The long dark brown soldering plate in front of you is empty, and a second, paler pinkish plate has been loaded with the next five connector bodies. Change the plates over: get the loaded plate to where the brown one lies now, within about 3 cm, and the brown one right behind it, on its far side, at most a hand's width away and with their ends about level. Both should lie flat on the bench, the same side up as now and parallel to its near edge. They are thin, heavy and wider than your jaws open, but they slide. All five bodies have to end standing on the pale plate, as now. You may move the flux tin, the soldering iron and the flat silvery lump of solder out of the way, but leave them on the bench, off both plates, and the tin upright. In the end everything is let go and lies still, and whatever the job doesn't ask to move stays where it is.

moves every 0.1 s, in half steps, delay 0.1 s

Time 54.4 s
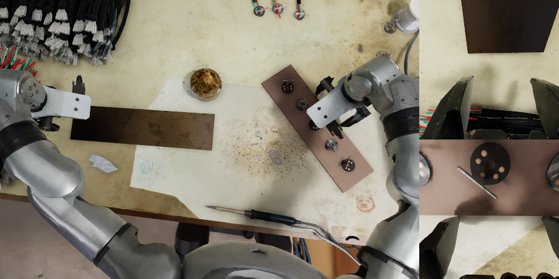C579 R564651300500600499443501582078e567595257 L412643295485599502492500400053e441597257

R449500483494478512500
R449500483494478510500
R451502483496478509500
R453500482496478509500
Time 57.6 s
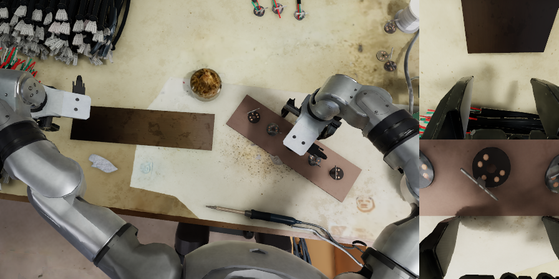C579 R546651291497600495418500557078e568590256 L412643295485599502492500400053e441597257

R491500498
R493500497
R493500497
R493500497
R493500497
R493500497
R493500497
R493500497
R493500497
R493500497
R490500492500496502500
R484500485500492502500
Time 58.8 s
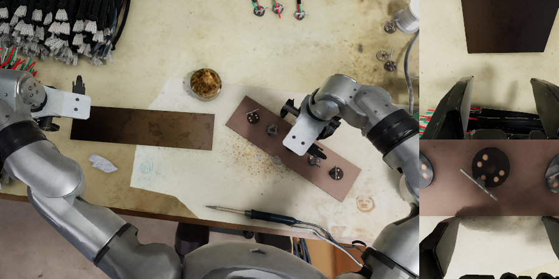C579 R546651290497600495417500556078e568590256 L412643295485599502492500400053e441597257

R480500478500486502500
R485498479500486500500
R486498477500484500500
R486498477500484500500
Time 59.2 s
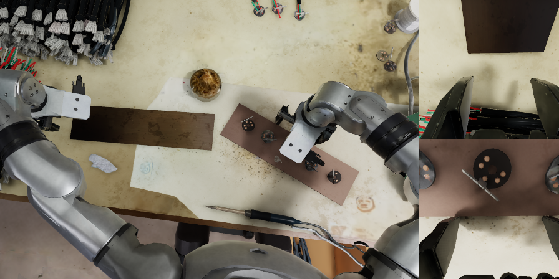C579 R543651287496600494414500550078e569589255 L412643295485599502492500400053e441597257

R486498477500484500500
R486498477502484500500
R486498477502484500500
R488498476502484500500
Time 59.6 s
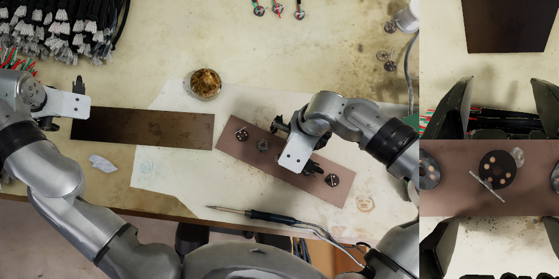C579 R540651282496600493409500542078e570588255 L412643295485599502492500400053e441597257

R488498476502484500500
R488498476502484500500
R488498476502484500500
R488498476502484500500
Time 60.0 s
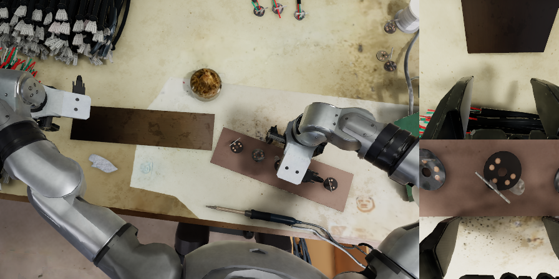C579 R538651278497600493406500534078e571587254 L412643295485599502492500400053e441597257

R490498476502484500500
R490498476502484500500
R490498476502482500500
R491498478502482500500
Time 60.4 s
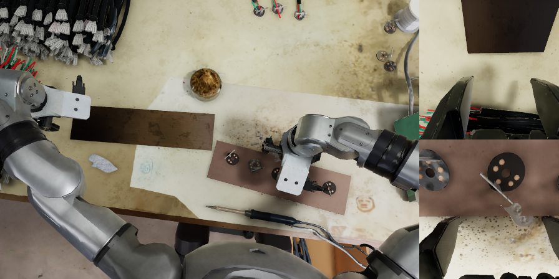C579 R536651274498600493403500526078e571587254 L412643295485599502492500400053e441597257

R492498475502480500500
R492498475500480500500e507506496
R495496477500484500500e507506494
R494494483502490501500
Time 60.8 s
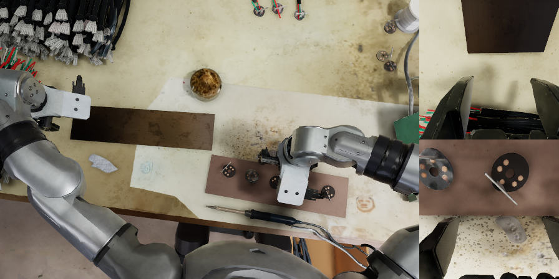C579 R534651269498600492401500514078e571587253 L412643295485599502492500400053e441597257

R499482494502494501500
R502468510
R503436522
R502410528
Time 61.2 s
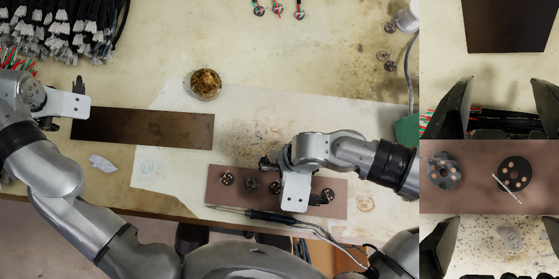C579 R534649266499600490400500509078e572586252 L412643295485599502492500400053e441597257

R500430525505504503500
R497462513
R496484511
R497486513506504501500
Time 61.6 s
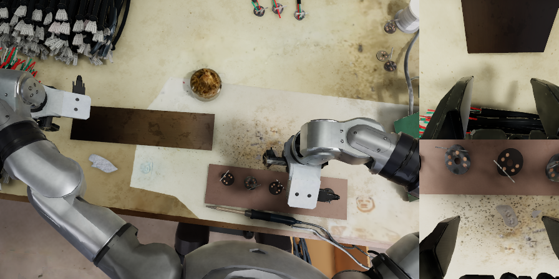C579 R535640268499599490400500509078e572582251 L412643295485599502492500400053e441597257

R497488513506504501500
R497488513507504503500
R498492511505502503500
R500494508
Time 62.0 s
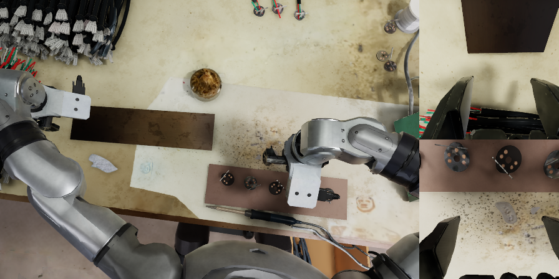C579 R535639268499600491400500510078e572581251 L412643295485599502492500400053e441597257

R499496504
hold
hold
hold
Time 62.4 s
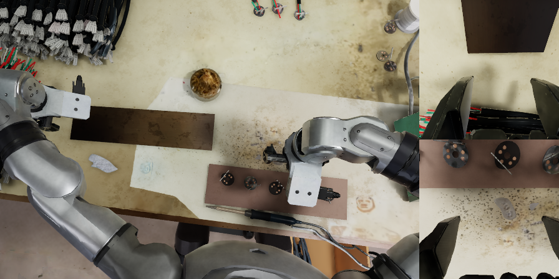C579 R534639269499600492400499510078e572581251 L412643295485599502492500400053e441597257

hold
R521500495500522500473
R542498488500544500473
R565498481498568499484
R576502474496578499500
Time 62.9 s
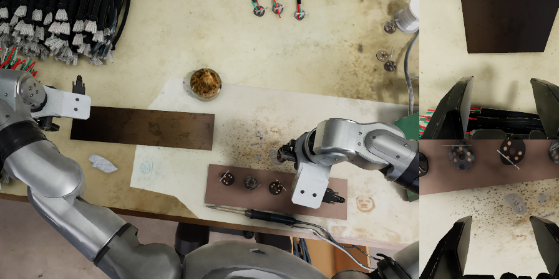C579 R539638269497600495404498527054e577580245 L412643295485599502492500400053e441597257

R581502471496584499500
R581504469496584499500
R578508465494584499500
R576510464494584499500
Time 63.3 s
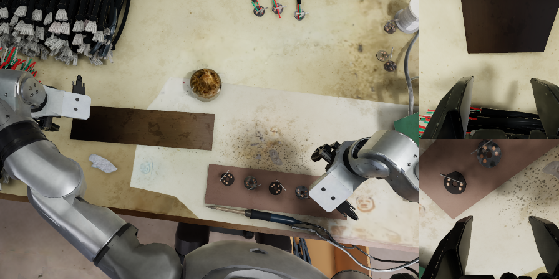C579 R554636265494600498430497572054e584580231 L412643295485599502492500400053e441597257

R571514453492584500500
R565518444492586500500
R557526435492586500500 L497512497499500502500
R550532433494586499500 L494526493497500505500
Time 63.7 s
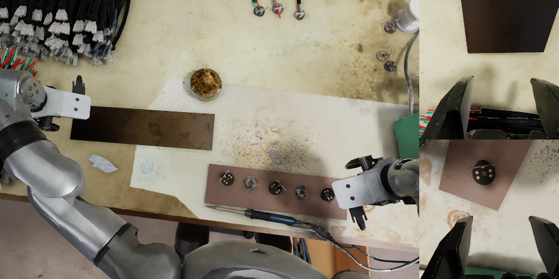C579 R567637257493600501477498597054e587581217 L412643295485599502492500400053e441597257

R534550451494556499500 L493536489496500507500
R519566467494528499500 L493536489497498507500
R508562482494508499500 L499532494
R505548486 L499526496
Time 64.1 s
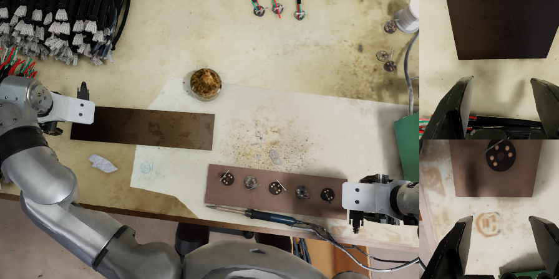C579 R572644250493600502508499600054e586582209 L411648294482598501492499400053e439597254

R502536491 L500520498
R504532491 L498518499
R504522489 L500514500
R504514489 L502510500
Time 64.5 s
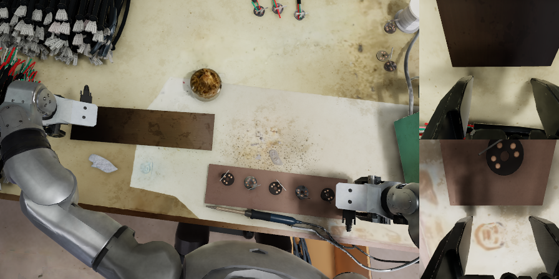C579 R573650250493600502509499600054e587582212 L411651294481598501493500400053e439598254

R502508489 L503510497
R502508489 L503510497
R502508489 L503510497
R502508489 L503510497
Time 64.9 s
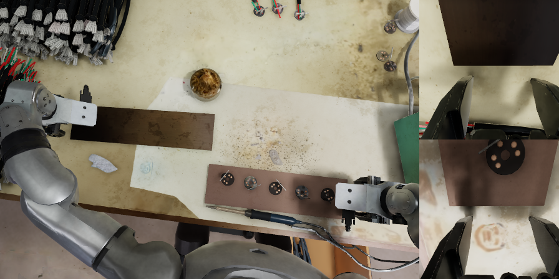C579 R573651250493600502510499600053e587582212 L411651294481598501493500400053e439598254

R502506491 L503510497
R501504496 L503510497
L503510497
L503510497
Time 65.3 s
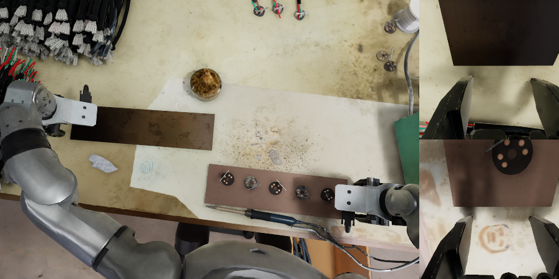C579 R573651249493600500510501600053e587582212 L411651294481598501493500400053e439598254

L503510497
L503510495
L503510497
R496502499 L501504498
R490500500 L502496500
R484500502 L507498496
R480500503 L512500497497502497500
